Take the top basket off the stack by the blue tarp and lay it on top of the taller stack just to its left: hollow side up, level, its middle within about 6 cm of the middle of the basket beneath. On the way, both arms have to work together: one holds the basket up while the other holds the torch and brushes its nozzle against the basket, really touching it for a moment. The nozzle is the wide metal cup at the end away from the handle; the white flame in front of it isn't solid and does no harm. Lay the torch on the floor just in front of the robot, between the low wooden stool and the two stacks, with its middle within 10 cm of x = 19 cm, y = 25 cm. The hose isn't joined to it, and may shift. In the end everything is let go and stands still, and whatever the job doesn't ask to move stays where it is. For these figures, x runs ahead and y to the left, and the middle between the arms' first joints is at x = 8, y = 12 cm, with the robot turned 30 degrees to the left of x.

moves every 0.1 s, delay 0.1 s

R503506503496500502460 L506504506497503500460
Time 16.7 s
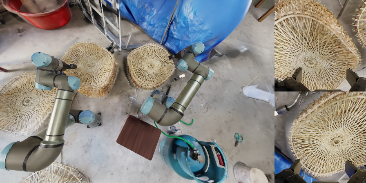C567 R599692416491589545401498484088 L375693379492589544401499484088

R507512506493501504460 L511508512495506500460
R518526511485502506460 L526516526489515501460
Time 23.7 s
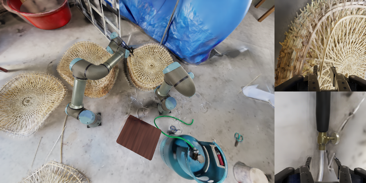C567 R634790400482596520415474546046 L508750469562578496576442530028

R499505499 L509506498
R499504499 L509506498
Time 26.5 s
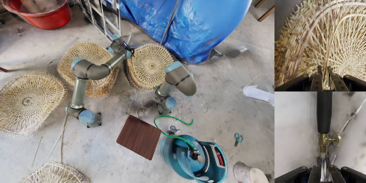C567 R634792400482596520415474546010 L511751469563578496575441530012

L499473500503498491490
R503494499 L497462500504498488489
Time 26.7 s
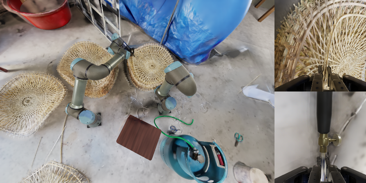C567 R634792400482596520415474546010 L511747469567574498571437529009

R505487498 L495456499504497487492
R514473496 L490452497505497486494
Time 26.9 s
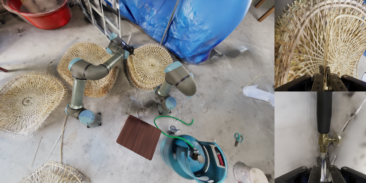C567 R635790399481596520415474546010 L510738468574567501564429529004

R520463495 L488451496505497487500
R527454492 L483453493505496489500
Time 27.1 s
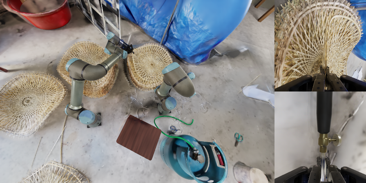C567 R637785398481596520415474546010 L509732468578562504559424528003

R529452491 L479454491504495490500
R532450490 L474460488503495492497
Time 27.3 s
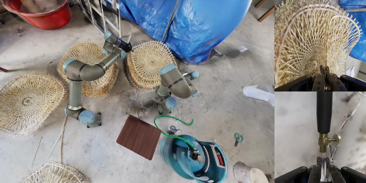C567 R643774396481596520415474546010 L504722466582556508552419528003

R533451490 L472462487503495494497
R532454489 L473471488502495496497
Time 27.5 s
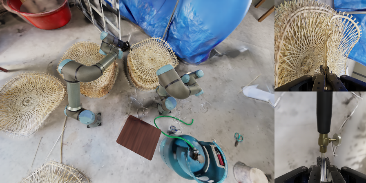C567 R648768395481596520415474546010 L501718464584554511549418528003

R531458490 L476477488501495498497
R523469492 L482485492500497499497
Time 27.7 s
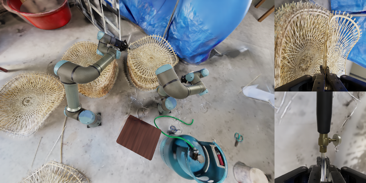C567 R653760392481596520415474546010 L496714462584552514547416529003

R516478495 L487488493500498500497
R507489497 L493494497
